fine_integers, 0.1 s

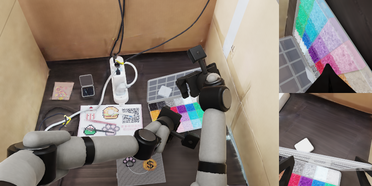R 590 -154 111, 66 32 -68, 46 -89 3, 90. L 492 -105 19, 63 -42 -65, -53 38 -76, 0. Camera 39 11 827, 57 0 -82, 0 -100 0
59033,-15412,11134,-26600,-6604,-11731,9000,49178,-10501,1948,-11738,22481,-10221,0

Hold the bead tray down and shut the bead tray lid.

57771,-15536,9986,-26884,-6720,-11625,8916,47487,-9847,-429,-12031,22955,-9748,0
